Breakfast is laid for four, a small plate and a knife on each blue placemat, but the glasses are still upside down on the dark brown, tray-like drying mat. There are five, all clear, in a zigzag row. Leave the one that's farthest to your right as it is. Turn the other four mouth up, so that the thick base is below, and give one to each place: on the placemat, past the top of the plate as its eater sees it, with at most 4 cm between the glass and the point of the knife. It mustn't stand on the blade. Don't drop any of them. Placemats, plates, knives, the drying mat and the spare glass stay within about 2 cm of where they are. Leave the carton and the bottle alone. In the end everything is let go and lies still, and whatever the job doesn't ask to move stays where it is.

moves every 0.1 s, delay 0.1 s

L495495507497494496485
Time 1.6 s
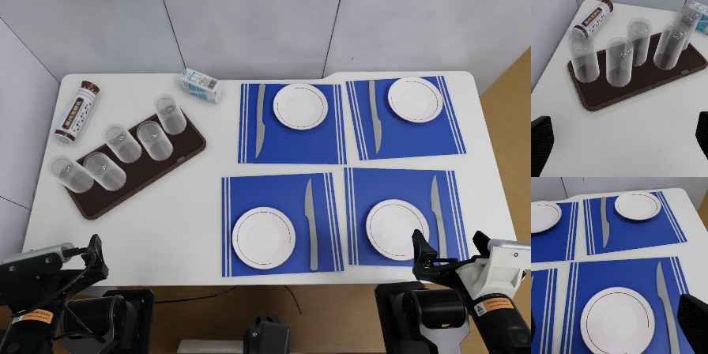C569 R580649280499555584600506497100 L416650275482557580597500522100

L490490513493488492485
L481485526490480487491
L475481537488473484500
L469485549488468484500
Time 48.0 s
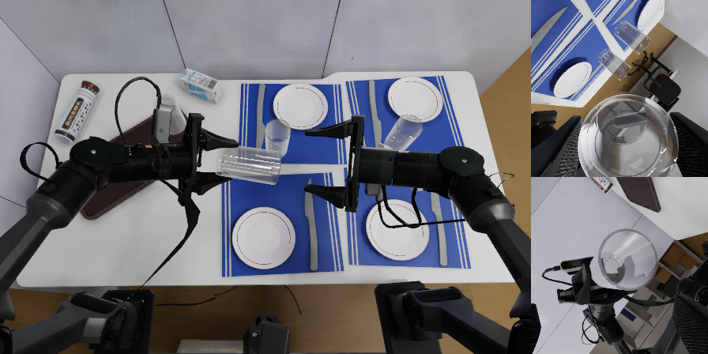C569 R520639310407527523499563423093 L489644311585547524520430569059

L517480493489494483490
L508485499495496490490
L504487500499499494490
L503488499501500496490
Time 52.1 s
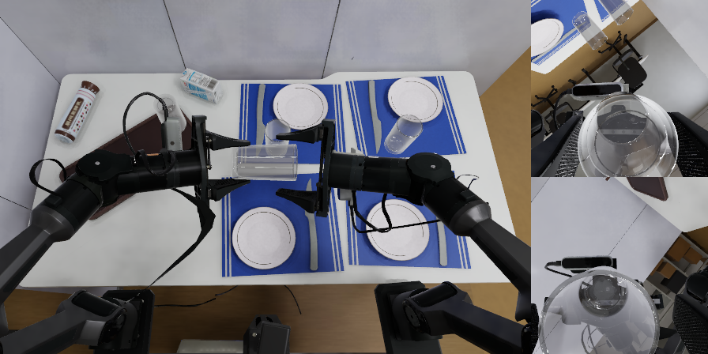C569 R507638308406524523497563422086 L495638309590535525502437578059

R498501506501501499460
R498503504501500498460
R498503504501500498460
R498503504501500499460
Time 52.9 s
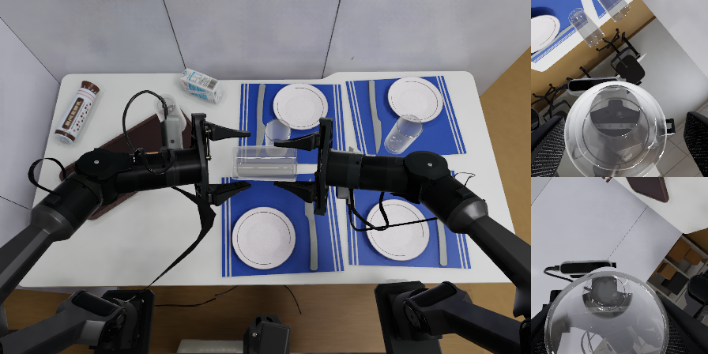C569 R506639309406525523497563422063 L495636309591533526501437577087

R499498502 L499508498
R499497501 L499508498
R499497501 L498508498
R499497501 L488508499
R499497501 L479509499
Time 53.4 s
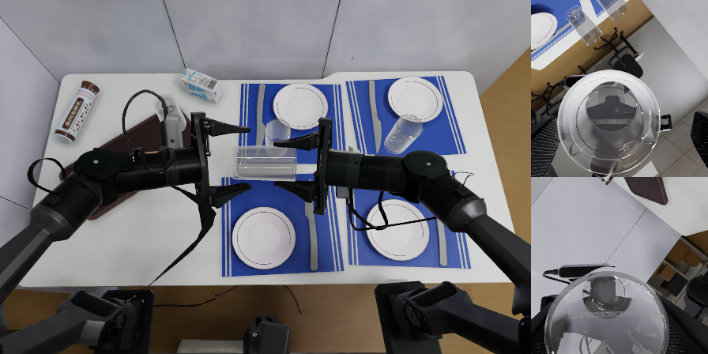C569 R506639310406525524497563422063 L495635309591532526500437578093

R499497501 L471510498
R499497501 L468513497500501504500
R504505503503499493490 L478514495500502504500
R509513505505497486490 L488514495500502504500
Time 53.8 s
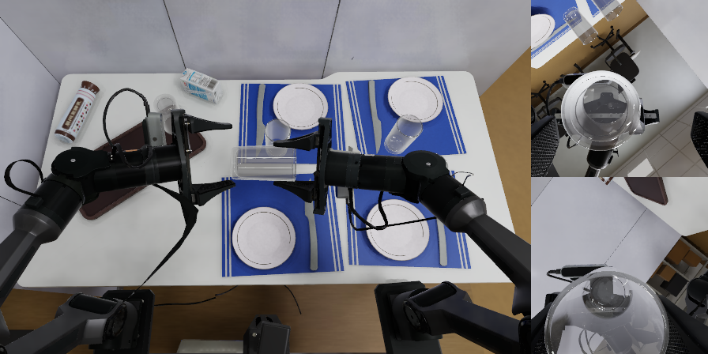C569 R506639310406526523498564423063 L487634310591530527498437577093

R513522509507495475490 L495514495499502504500
R515528511508494468490 L496514496499501504500
R516532515510494464490 L497514497499501504500
R515534516510494462490 L497514497499501504500
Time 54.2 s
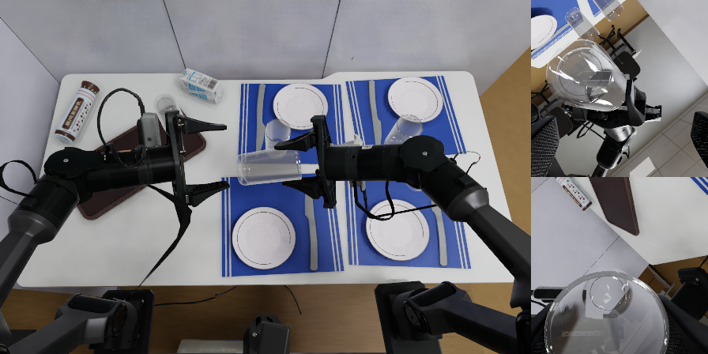C569 R509646311414548519522568430063 L486634309592530526499436577093

R515536517511494462490 L497514497499501504500
R516536518512495462490 L497514497499501504500
R516537521513495462490 L497514497499501504500
R515536522514495463490 L497514497499501504500
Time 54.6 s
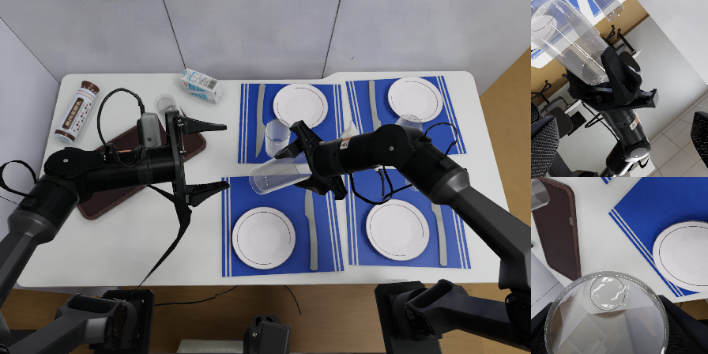C569 R513658314439578517557557441063 L485634309592530526499436577093

R514535523514495464490 L498512498499501503500
R513533522514495465490 L498508499
R512532519513495467490 L499504500
R512531517512494469490 L500503500
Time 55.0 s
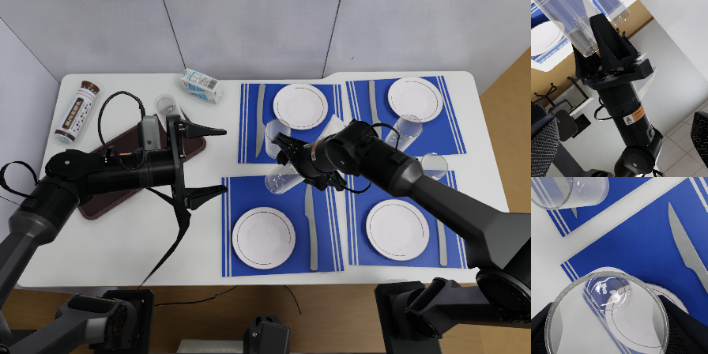C569 R517670319473593524581536453063 L485636308591533525502437577093

R510528515510495474490 L500503500
R508526513509496479490 L500503500
R506522511508497485490 L500503501
R505520509506498489490 L500503501
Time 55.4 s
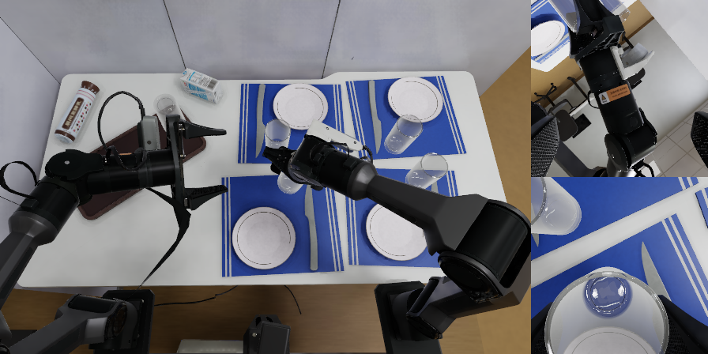C569 R520681322498595532591515461063 L485636308591533525502437577093

R505516507505499492490 L500503501
R505513505504499494490 L500503501
R504508504503499496490 L500503501
R503504503502499498490 L500503501
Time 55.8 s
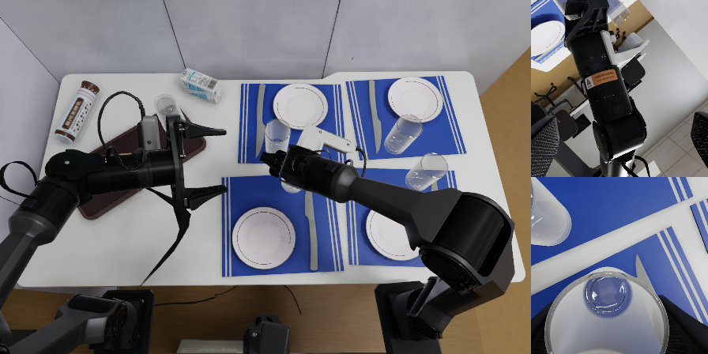C569 R521686324506594535592508462063 L485636308591533525502437577093

R502502503 L500502500
R502501503
R502501503
R502500503
R502500503
R502500502
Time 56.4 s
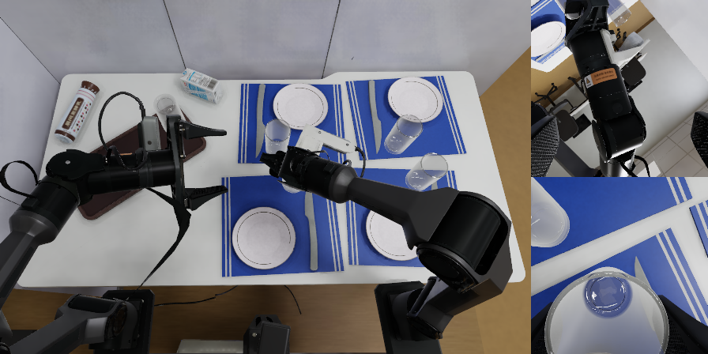C569 R521686324507593535592507463063 L485637308591533525502437577093

R502501502
R502501502
R502501502
R502500502
R502500502
R501500501
hold
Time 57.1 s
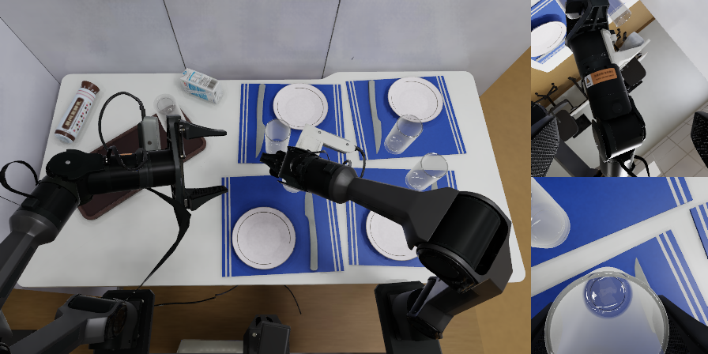C569 R521686324507593536593507463063 L485637308591533525502437578093

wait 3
R499504500500499499490
R497507499500498499490
R495511498499498498490
R494514498498498497490
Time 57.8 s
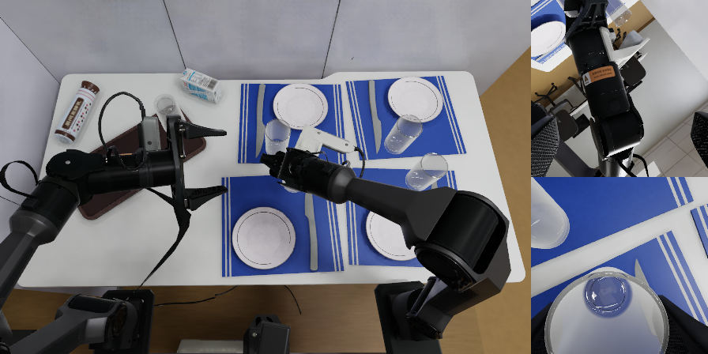C569 R521688324507593536593507464063 L485637308591533525502437578093

R495514499498499497490
R495512501498499498490
R495507503
R495504504500500499490
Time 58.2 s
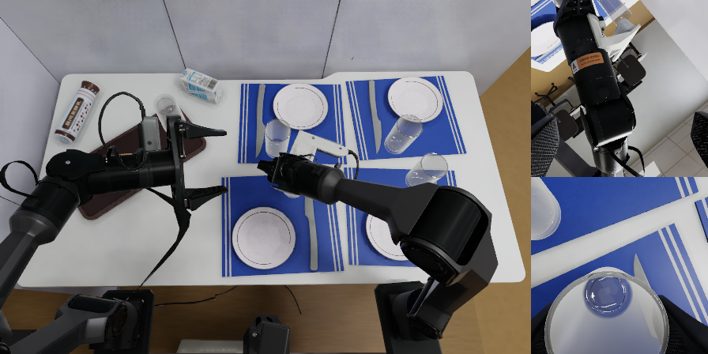C569 R520693323511594533594502465063 L485637308591533525502437578093

R496501503500500500531
R497499503500500500531
R498499502500500500526
R499500501500500500506
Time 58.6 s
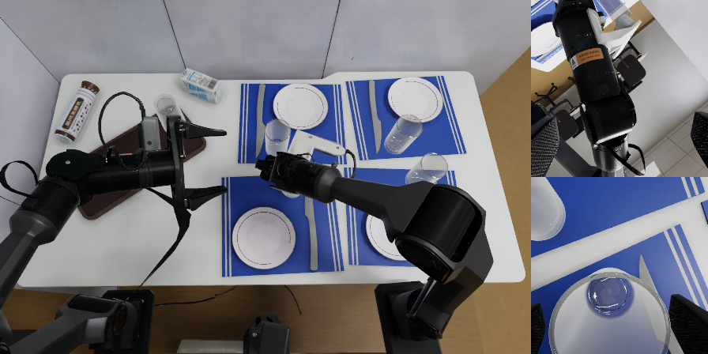C569 R519693324510594533594502465090 L485637308591533525502437578093

hold
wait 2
R500491500
R500480500
R500463500
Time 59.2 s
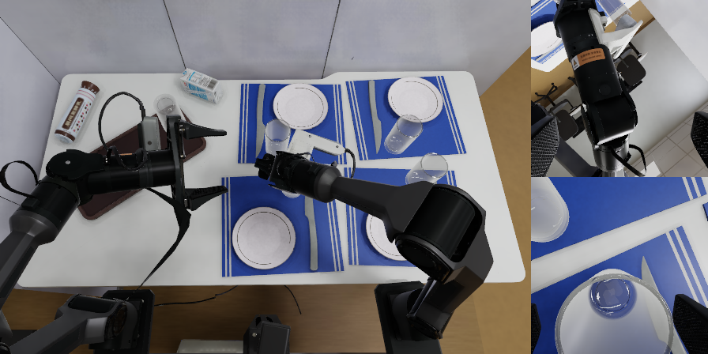C569 R518692325510593534594503466093 L485637308591533525502437578093

R502450498
R502451496
R503458495
R503476495
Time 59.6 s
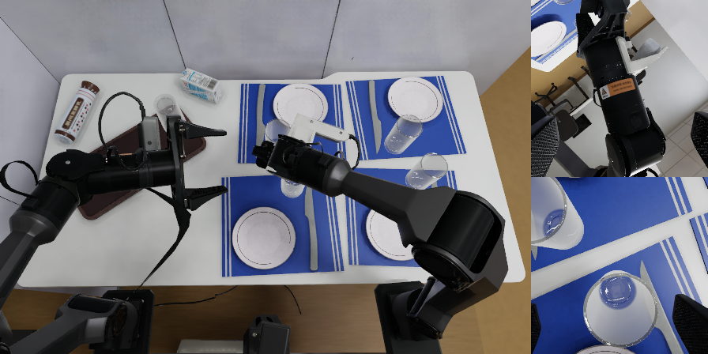C569 R518678326509593535594504466093 L485637308591533525502437578093

R503489495
R502496495
R502498496
R501498496
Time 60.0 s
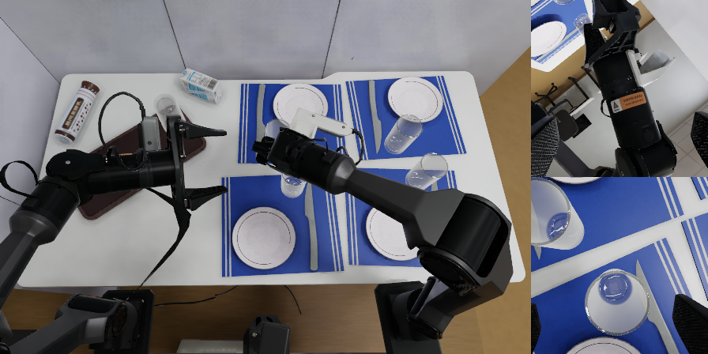C569 R518674326510593535594503466093 L485637308591533525502437578093

R501498496
R501498496
R501498496
R501498496
R501498497
R501498499
hold
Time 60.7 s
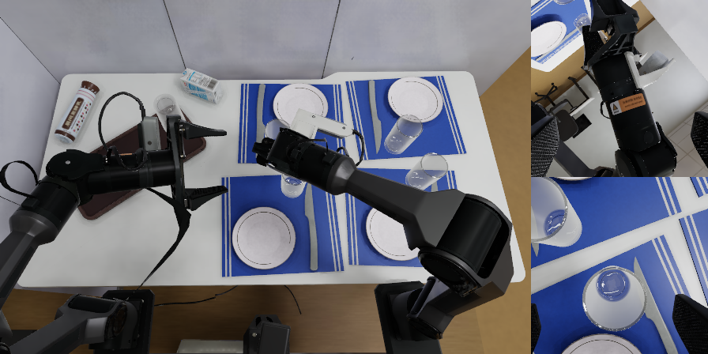C569 R518674325510594534594502466093 L485637308591533525502437578093

hold
hold
hold
hold
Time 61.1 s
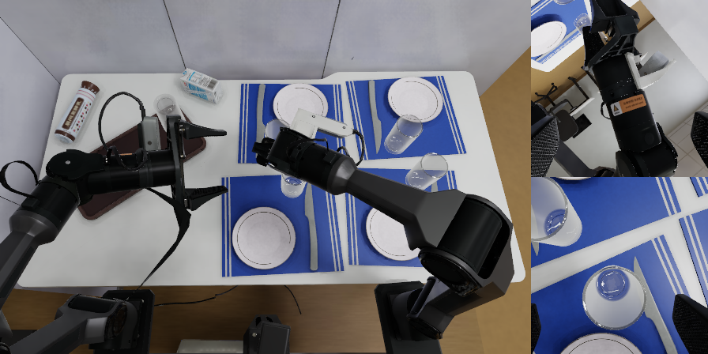C569 R518674325510594534594502466093 L485637308591533525502437578093

hold
hold
hold
hold
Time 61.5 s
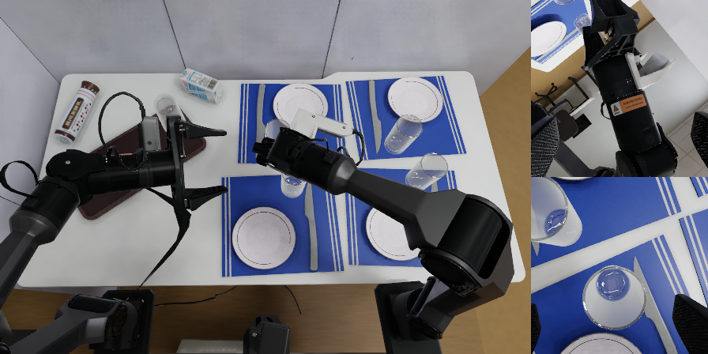C569 R518674325510594534594502466093 L485637308591533525502437578093

hold
hold
hold
hold
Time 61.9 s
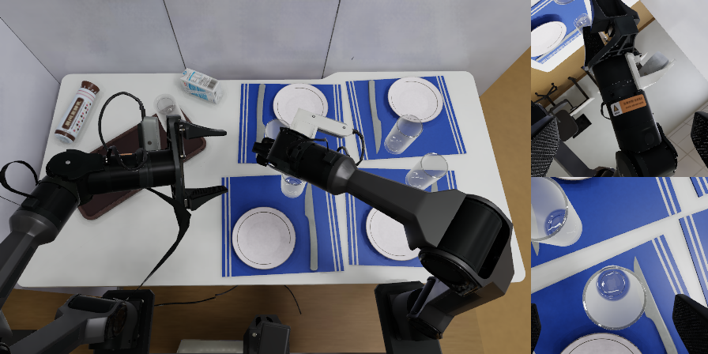C569 R518674325510594534594502466093 L485637308591533525502437578093

done
